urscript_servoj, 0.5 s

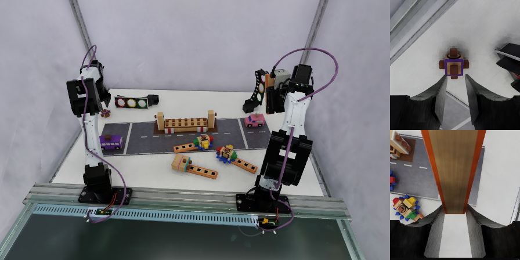R joints -20 63 66 -47 -27 -23, 291 -341 239, 76 21 -62, 26 -96 -1, 31. L joints 17 136 124 -57 -13 -31, 495 476 67, 27 31 -91, 77 -64 1, 28. Camera -459 -83 819, 72 5 -69, 6 -100 -1
servoj([-0.3454, 1.0940, 1.1549, -0.8217, -0.4706, -0.3994]) # right
rq_move(165) # right
servoj([0.2914, 2.3718, 2.1598, -0.9862, -0.2199, -0.5436]) # left
rq_move(173) # left

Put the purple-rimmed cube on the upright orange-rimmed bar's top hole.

rq_move(255) # right
servoj([0.2968, 2.3887, 2.1197, -0.9343, -0.2332, -0.5384]) # left
rq_move(176) # left
